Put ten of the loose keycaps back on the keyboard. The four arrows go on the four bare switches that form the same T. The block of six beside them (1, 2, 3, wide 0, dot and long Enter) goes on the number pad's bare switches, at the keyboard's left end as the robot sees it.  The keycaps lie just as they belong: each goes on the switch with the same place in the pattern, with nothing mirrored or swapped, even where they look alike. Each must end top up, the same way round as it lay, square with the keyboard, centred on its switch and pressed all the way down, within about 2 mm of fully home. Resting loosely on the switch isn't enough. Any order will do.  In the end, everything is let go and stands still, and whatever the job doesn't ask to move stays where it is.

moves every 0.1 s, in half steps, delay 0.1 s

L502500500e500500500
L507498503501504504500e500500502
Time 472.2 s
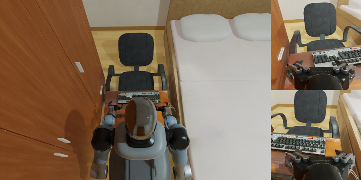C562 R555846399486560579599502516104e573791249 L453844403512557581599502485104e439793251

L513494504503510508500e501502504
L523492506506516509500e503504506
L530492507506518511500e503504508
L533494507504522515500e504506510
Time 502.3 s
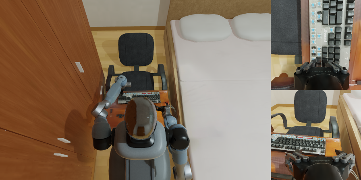C562 R555846399486560579599502516104e573791249 L459872432491600503502503400019e430782349

hold
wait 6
L500492500e498498500
L500478498e492496501
L500474498e490494502
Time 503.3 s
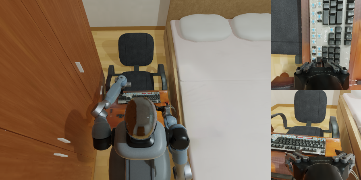C562 R555846399486560579599502516104e573791249 L459871432491600504502504400018e430782349

L502482500e494496503
L502494500
hold
hold
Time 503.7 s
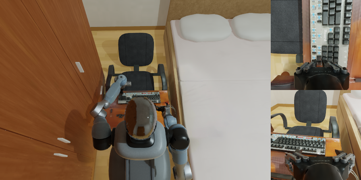C562 R555846399486560579599502516104e573791249 L459868432491600504502504400018e428782348

hold
L510496488510498511506
L521492480522496523506
L539490463528498524505
L538486458530498524500
L533484442530500511500
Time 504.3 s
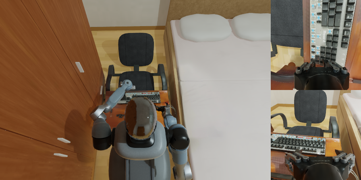C562 R555846399486560579599502516104e573791249 L460865430474594520503522402023e428787341

L542490422528500496500
L524490433521500493500
L516490435514502486500e509536387
L502486435510506484500e494526384
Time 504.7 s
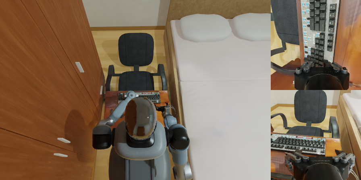C562 R555846399486560579599502516104e573791249 L465863417473589536502538408024e433800317

L494492422507506483500
L494492446506504487500
L484500448503502491500e503506418
L479504445499504494500e511504413
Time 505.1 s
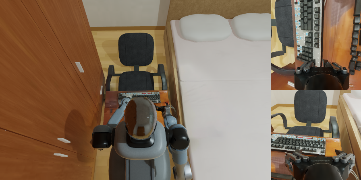C562 R555846399486560579599502516104e573791249 L463861405484589542502543410024e430802296

L474514425495502493500
L480506451
L475516455494502499500
L474528451488502500500e506498463
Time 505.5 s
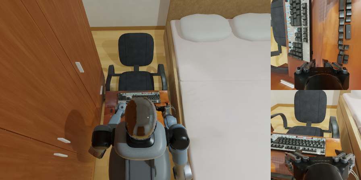C562 R555846399486560579599502516104e573791249 L460864394487591539502540408024e429802284

L465532447484500501500e510498462
L479526455488500498500
L481522467488500500500
L482522475486500502500
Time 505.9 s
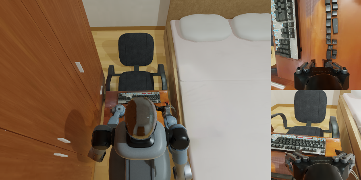C562 R555846399486560579599502516104e573791249 L455869385488594531501531405024e429801279

L485520480488500502500
L488516486490500502500
L490514485492500499500
L490510489494500499500
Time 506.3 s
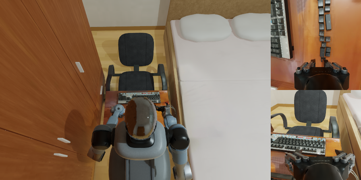C562 R555846399486560579599502516104e573791249 L453873380488597523500523403024e428801280

L488510490494500501500
L492512489492500501500
L492510489494500501500
L495508493496500501500
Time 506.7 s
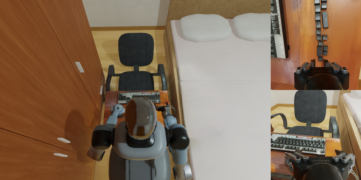C562 R555846399486560579599502516104e573791249 L451875378487597519500519402024e428801281

L495504495
L498502498
hold
hold
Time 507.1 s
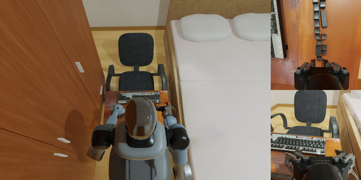C562 R555846399486560579599502516104e573791249 L451875378487598518500518402024e428801281

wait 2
L498506500500498498500
L498512500499494494500
L498512500499496496500
L500510498
L504508499
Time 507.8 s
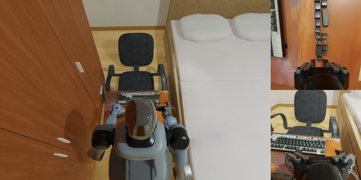C562 R555846399486560579599502516104e573791249 L450877378489598517503517402024e428801281

L504508499
L504504499
hold
hold
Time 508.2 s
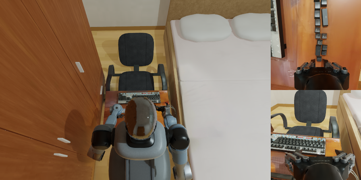C562 R555846399486560579599502516104e573791249 L450878378489598517503517402024e428801281

hold
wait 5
L500500500500500500486
L500500500500500500486
L500500500500500500489
